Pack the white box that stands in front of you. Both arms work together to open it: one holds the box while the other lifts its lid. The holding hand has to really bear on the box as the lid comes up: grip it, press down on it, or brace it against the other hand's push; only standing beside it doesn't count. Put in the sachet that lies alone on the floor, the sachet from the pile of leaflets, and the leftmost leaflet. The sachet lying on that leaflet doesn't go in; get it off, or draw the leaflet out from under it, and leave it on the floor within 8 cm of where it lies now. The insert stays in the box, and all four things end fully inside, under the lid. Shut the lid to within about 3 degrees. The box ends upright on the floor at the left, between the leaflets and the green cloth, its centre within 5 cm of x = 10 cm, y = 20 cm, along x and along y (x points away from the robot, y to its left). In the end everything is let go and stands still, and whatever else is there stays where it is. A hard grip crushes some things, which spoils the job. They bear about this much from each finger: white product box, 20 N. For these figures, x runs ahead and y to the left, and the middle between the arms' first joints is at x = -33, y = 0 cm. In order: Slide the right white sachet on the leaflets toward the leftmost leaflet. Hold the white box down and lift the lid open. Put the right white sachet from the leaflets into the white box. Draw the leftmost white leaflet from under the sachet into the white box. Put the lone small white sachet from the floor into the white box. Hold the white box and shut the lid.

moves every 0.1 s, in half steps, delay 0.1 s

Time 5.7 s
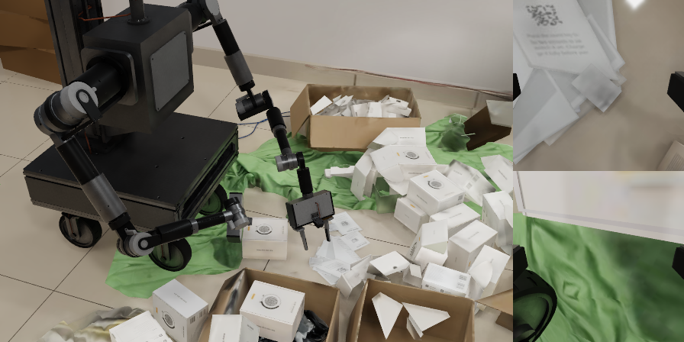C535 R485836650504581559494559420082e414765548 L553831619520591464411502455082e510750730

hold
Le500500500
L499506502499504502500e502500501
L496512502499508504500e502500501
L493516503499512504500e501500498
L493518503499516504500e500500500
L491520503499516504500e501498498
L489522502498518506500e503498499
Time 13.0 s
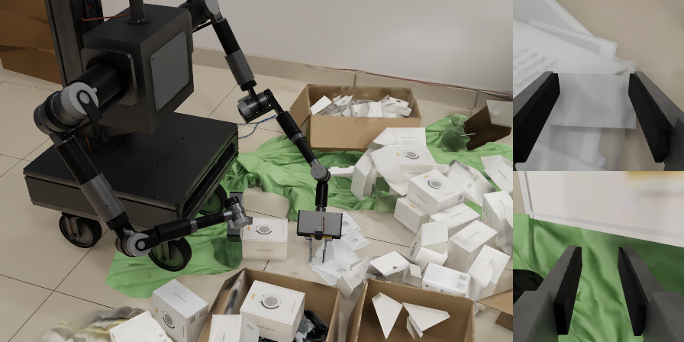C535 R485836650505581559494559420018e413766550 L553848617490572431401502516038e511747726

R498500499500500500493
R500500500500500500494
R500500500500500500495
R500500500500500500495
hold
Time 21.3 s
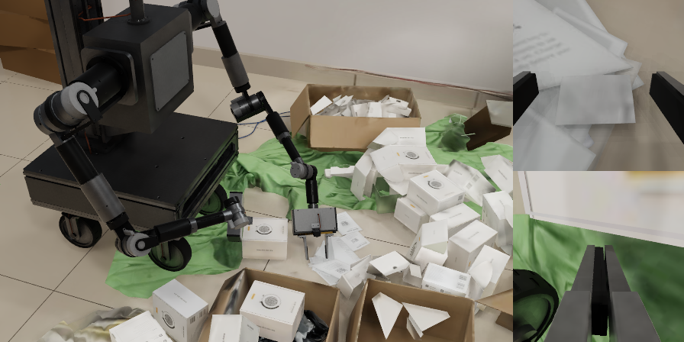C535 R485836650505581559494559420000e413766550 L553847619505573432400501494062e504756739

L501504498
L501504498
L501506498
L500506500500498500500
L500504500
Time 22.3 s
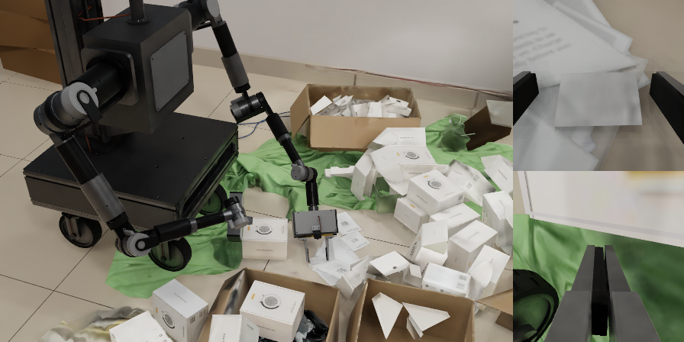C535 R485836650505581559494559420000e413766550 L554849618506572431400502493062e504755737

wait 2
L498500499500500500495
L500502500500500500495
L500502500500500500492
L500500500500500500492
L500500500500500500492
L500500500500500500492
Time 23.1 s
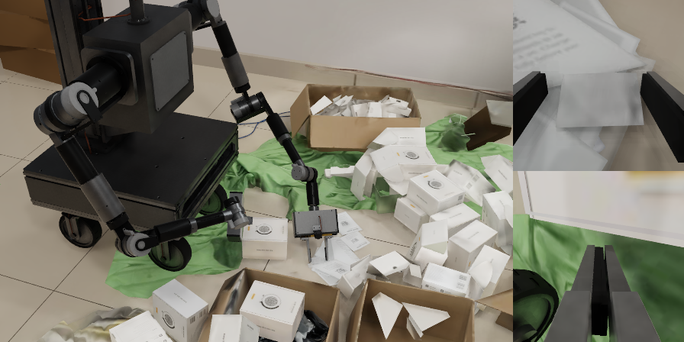C535 R485836650505581559494559420000e413766550 L554849618506572431400502492048e504755736

L498500499500500500492
L499500502500500500492
L499500502500500500492
L500500500500500500492
L500500500500500500492
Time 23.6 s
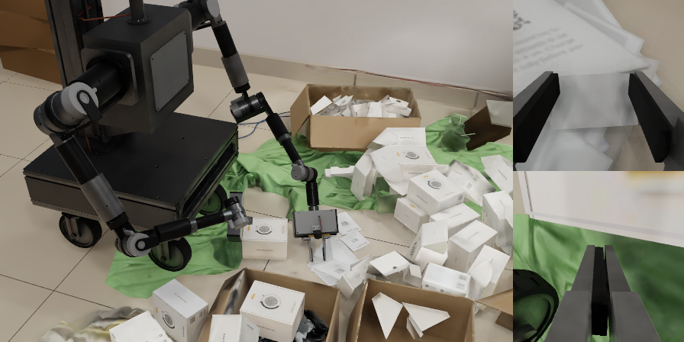C535 R485836650505581559494559420000e413766550 L554848618506572431400501492038e504755737

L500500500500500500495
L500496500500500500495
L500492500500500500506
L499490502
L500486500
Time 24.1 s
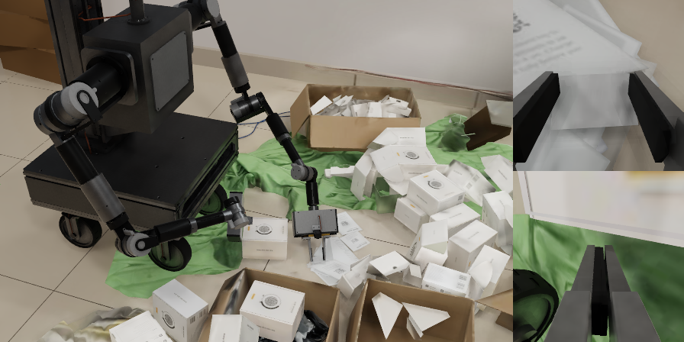C535 R485836650505581559494559420000e413766550 L554847618506572431400501492038e504755737

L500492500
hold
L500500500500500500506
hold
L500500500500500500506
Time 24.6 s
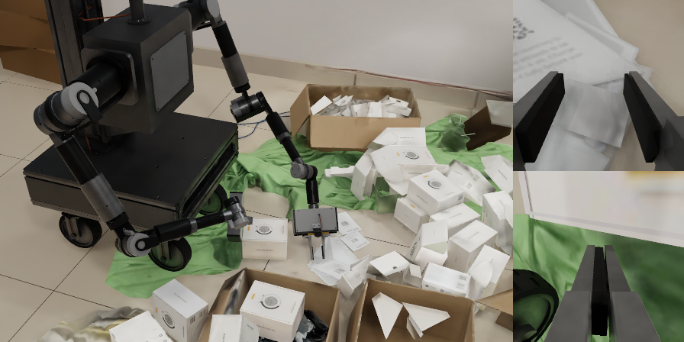C535 R485836650505581559494559420000e413766550 L554846618506572431400501492032e504756738

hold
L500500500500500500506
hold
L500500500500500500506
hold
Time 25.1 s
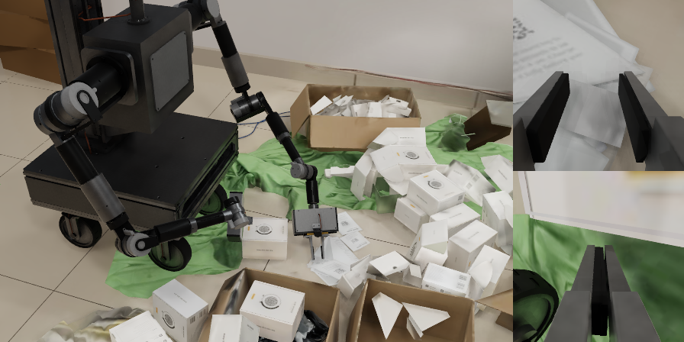C535 R485836650505581559494559420000e413766550 L554846618506572431400501492025e504756738

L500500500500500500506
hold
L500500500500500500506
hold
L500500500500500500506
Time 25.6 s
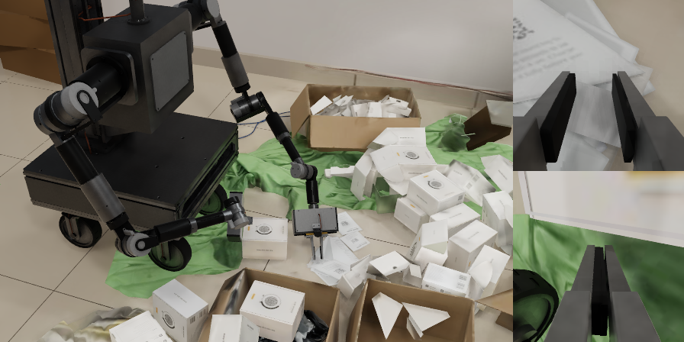C535 R485836650505581559494559420000e413766550 L554846618506572431400501492019e504756738

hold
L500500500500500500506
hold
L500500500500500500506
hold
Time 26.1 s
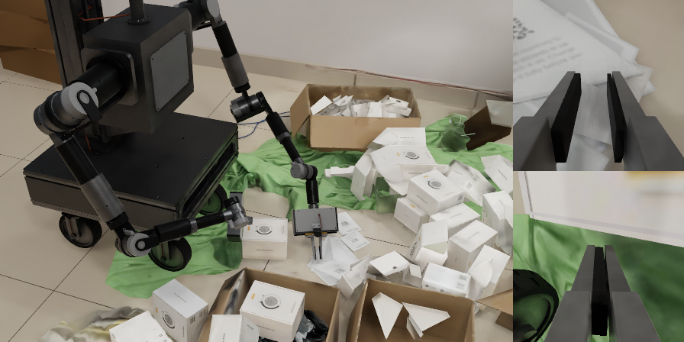C535 R485836650505581559494559420000e413766550 L554846618506572431400501492012e504756738

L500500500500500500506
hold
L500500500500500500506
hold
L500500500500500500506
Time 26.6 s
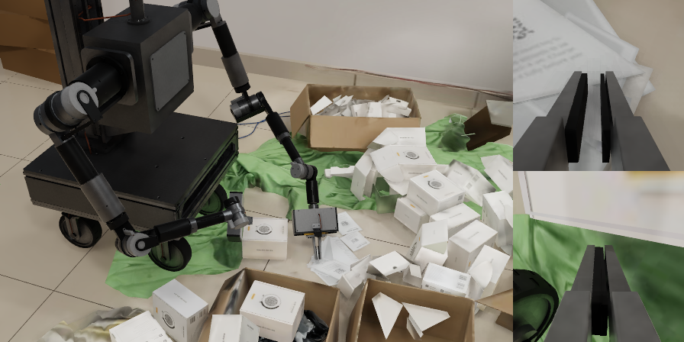C535 R485836650505581559494559420000e413766550 L554846618506572431400501492006e504756738

hold
L500500500500500500506
hold
L500500500500500500506
hold
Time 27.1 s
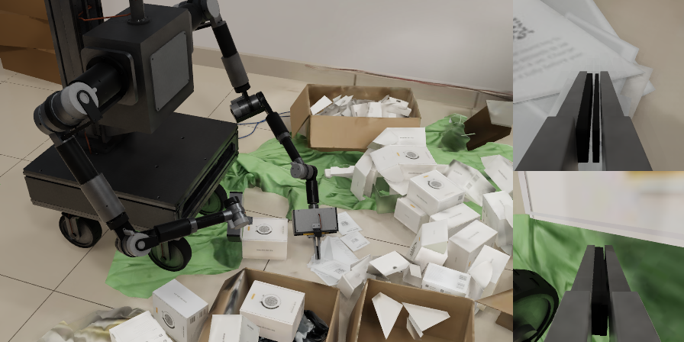C535 R485836650505581559494559420000e413766550 L554846618506572431400501492000e504756738

hold
hold
L505500496507492500518
L509500494513486502518
L504498493509492501500
L506498492509492501500
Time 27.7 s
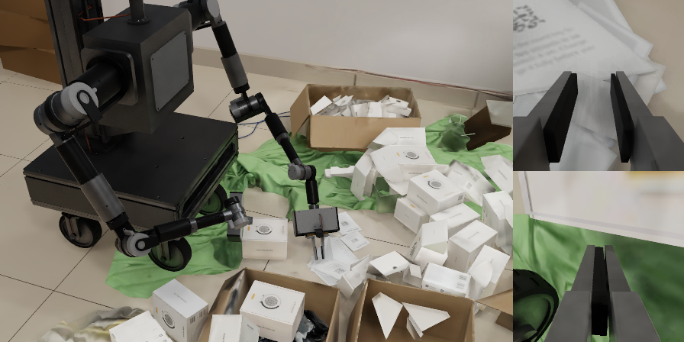C535 R485836650505581559494559420000e413766550 L555846618510577437401501486018e503756735

L507498493511488502500
L504498491509490501500
L504500493509492501500
L506500492508492503500
L506500492506494502500
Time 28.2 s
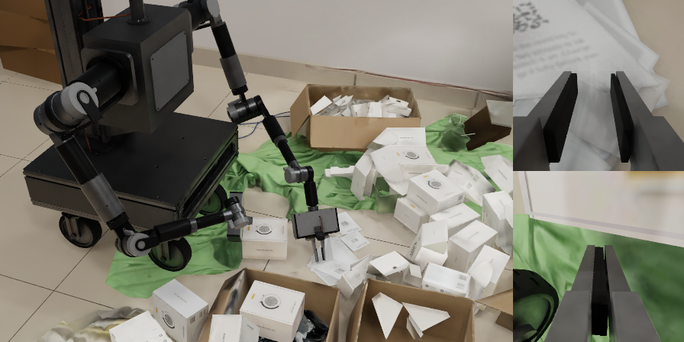C535 R485836650505581559494559420000e413766550 L556847616514583445403501477018e501755730

L504498493506494502500
L502498497
L503500495504498501500
L505502496506496502500
L503498495
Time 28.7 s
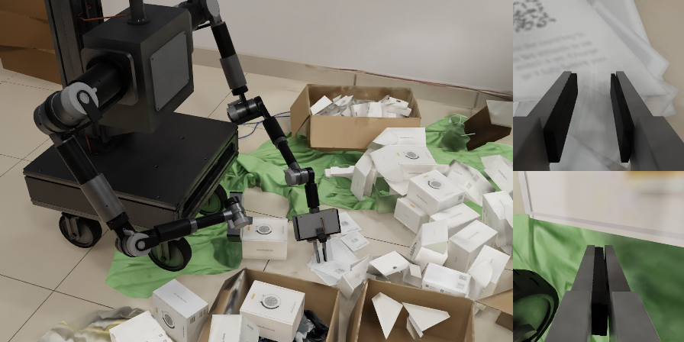C535 R485836650505581559494559420000e413766550 L558847615515586450404501473018e502754725

Re500500500 Le516490501
L501500498504496501500
Re500500500 Le515490495
L502500494
Re500500500 L504500501e511492498
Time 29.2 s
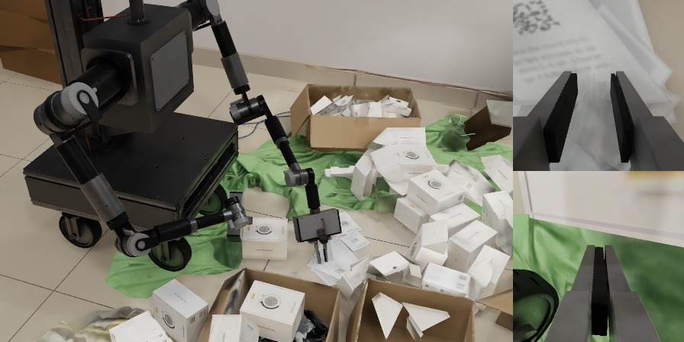C535 R485836650505581559494559420000e413766550 L558847614516586452404501471018e504752724

L503500499503496502500
Re500500500 Le510490492
hold
L501502498
Re500500500 Le507494497
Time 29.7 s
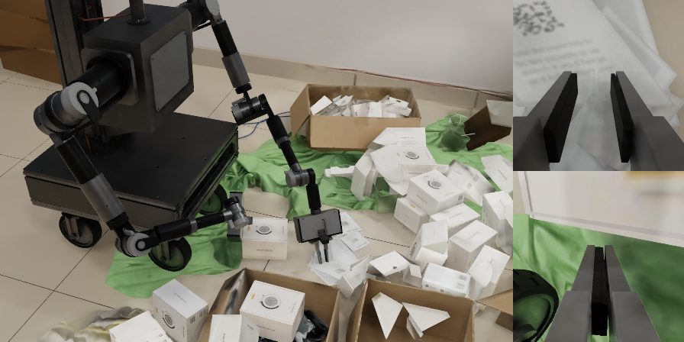C535 R485836650505581559494559420000e413766550 L559847614516587454405501469018e506750723

L501502498502498501500
Re500500500 Le505496496
L500504500
Re500500500 Le504496498
L500504500502498501500
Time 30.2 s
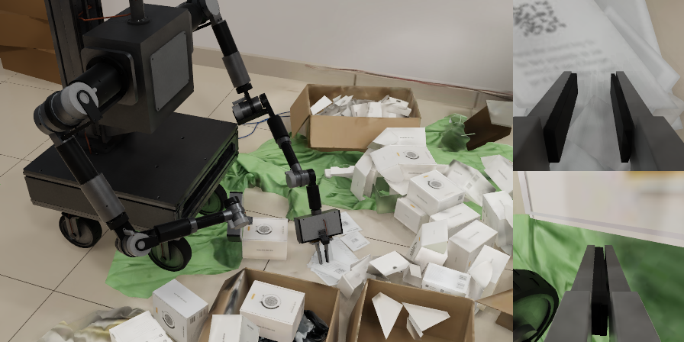C535 R485836650505581559494559420000e413766550 L559847614516588454405501469018e507749722

L501504498
L503504499
hold
hold
hold
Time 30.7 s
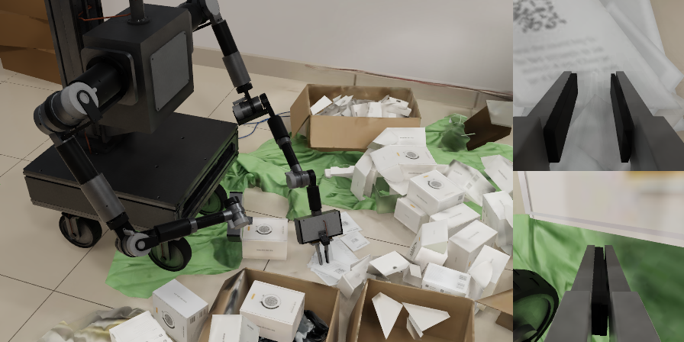C535 R485836650505581559494559420000e413766550 L559848615516588455405501468018e507749721

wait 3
L498502503503500499500
L493502507504502501500
L490500508506506502500
L491500511508506503500
L493500510506506502500
L494500508506506502500
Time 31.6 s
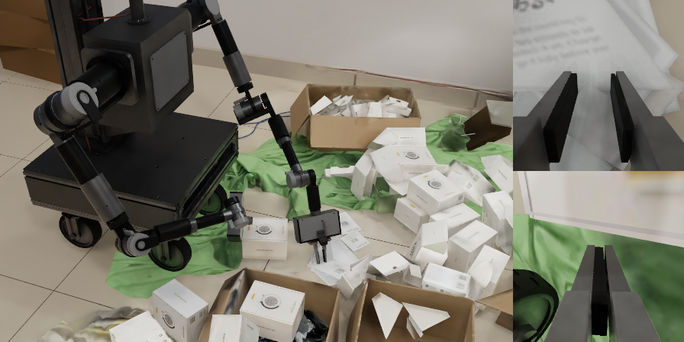C535 R485836650505581559494559420000e413766550 L557849617513591460404501471018e508748721

L494500508506504502500
L496500507504504501500
L494500506504504501500
L494500506504504501500
L495500504503504502500
